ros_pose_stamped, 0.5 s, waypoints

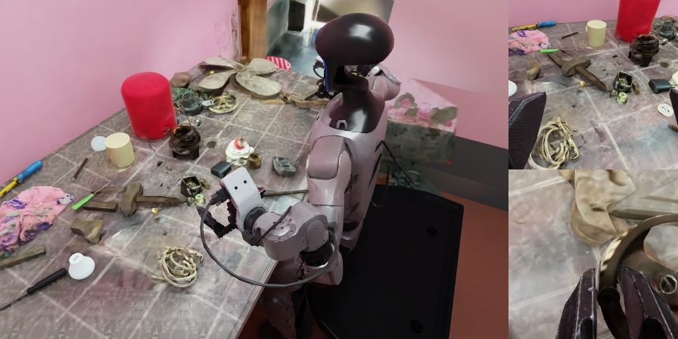R 182 -451 98, 53 -17 -83, -26 -97 3, 16. L 165 284 260, 89 -37 -25, -37 -93 4, 82. Camera -98 658 769, 32 -65 -69, -89 -45 0
right_pose: {position: {x: 0.1816, y: -0.4506, z: 0.0979}, orientation: {x: 0.949, y: -0.119, z: 0.286, w: 0.051}}
right_gripper: {position: 0.0160}
left_pose: {position: {x: 0.1650, y: 0.2839, z: 0.2604}, orientation: {x: 0.780, y: -0.137, z: 0.597, w: 0.133}}
left_gripper: {position: 0.0822}

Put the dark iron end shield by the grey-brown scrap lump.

right_pose: {position: {x: 0.1786, y: -0.4536, z: 0.0995}, orientation: {x: 0.951, y: -0.115, z: 0.279, w: 0.063}}
right_gripper: {position: 0.0000}
